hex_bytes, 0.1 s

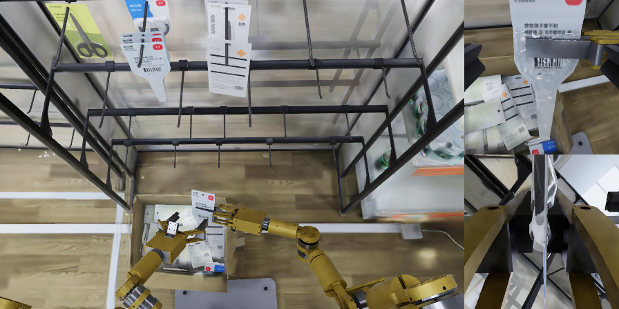R -125 1369 306, -94 20 26, -32 -71 -63, 7. L -144 1313 267, 34 71 61, 94 -23 -26, 90. Camera 1909, -1 94 35, 100 1 0

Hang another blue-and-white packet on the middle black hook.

7E78A57FC800800800FFF8A37F27D98208107FB00B
